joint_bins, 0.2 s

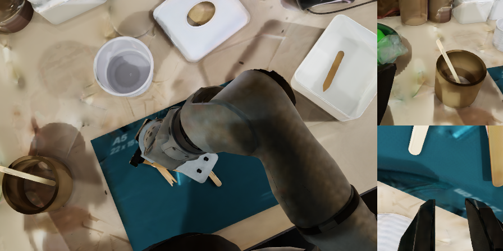R joints -128 -14 134 -5 -21 -4 21, 249 22 41, 22 16 -96, -56 83 1, 21. L joints 11 18 79 -40 -23 50 -82, 156 292 183, 92 -31 -25, -31 -95 4, 82. Camera 139 -50 856, 13 2 -99, -41 -91 -7

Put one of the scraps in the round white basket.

126 116 129 117 136 106 132 67 128 128 128 128 128 128 128 255
